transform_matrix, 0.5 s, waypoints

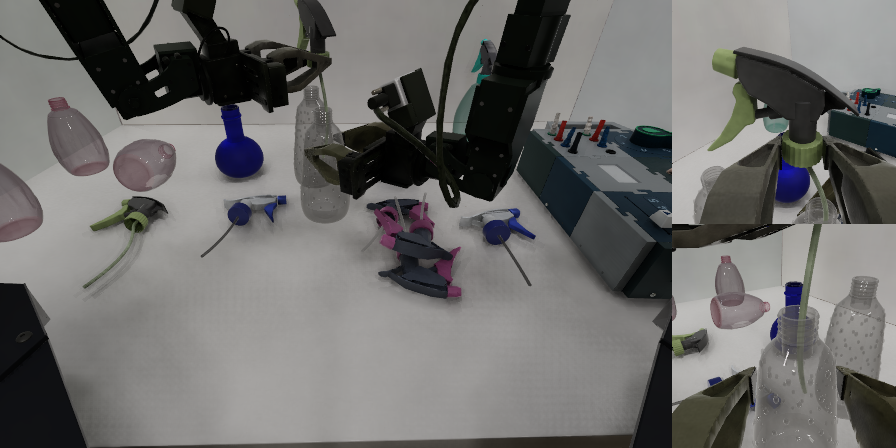R 320 8 115, 63 77 -10, 77 -64 1, 55. L 340 19 215, 56 -83 0, -83 -56 -1, 26. Camera -116 -8 310, 80 1 -60, 1 -100 -1
right matrix: 0.060 0.771 0.634 0.320 0.086 -0.637 0.766 0.008 0.995 0.008 -0.104 0.115; gripper: 0.055
left matrix: -0.003 -0.831 0.556 0.340 -0.006 -0.556 -0.831 0.019 1.000 -0.005 -0.004 0.215; gripper: 0.026

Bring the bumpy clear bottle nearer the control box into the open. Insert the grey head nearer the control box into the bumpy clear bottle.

right matrix: 0.059 0.771 0.634 0.320 0.087 -0.637 0.766 0.008 0.994 0.010 -0.104 0.115; gripper: 0.015
left matrix: 0.002 -0.827 0.563 0.335 -0.006 -0.563 -0.826 0.021 1.000 -0.001 -0.006 0.196; gripper: 0.000
